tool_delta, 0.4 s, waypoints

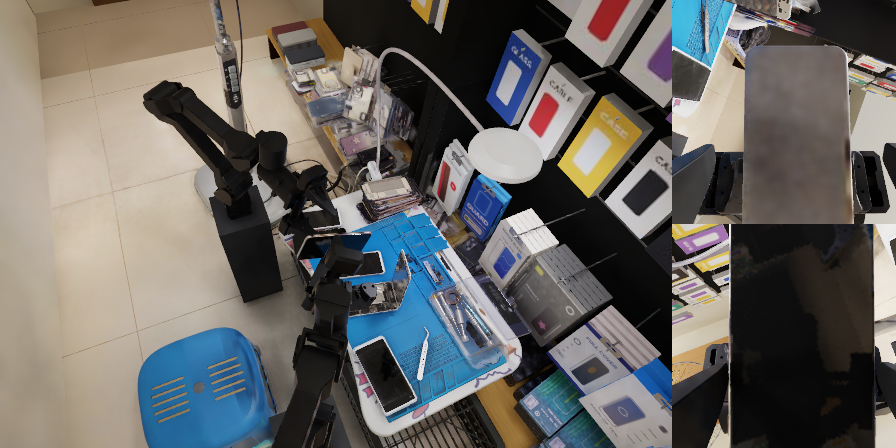R -4 751 462, -1 11 99, -34 93 -11, 71. L -18 758 530, 68 17 -72, 34 -93 11, 86. Camera 975, 1 82 58, 100 -1 0

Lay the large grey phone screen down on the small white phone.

R500501501500500500489 L494502542499499502501
